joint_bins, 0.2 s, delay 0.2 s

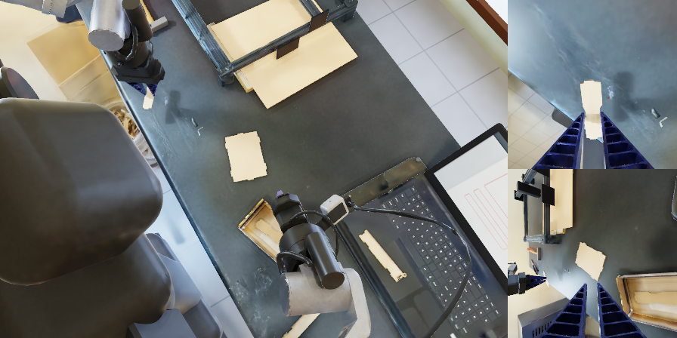R joints -37 -76 50 -128 -74 31 -28, 333 -78 148, 35 66 -66, 0 -71 -70, 16. L joints -15 93 -38 -119 80 57 8, 241 358 53, 3 -6 -100, 73 -68 6, 23. Camera 159 -212 1043, 17 24 -96, 81 -59 0

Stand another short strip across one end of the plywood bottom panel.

126 137 128 127 140 136 140 39 125 126 132 126 138 125 143 44
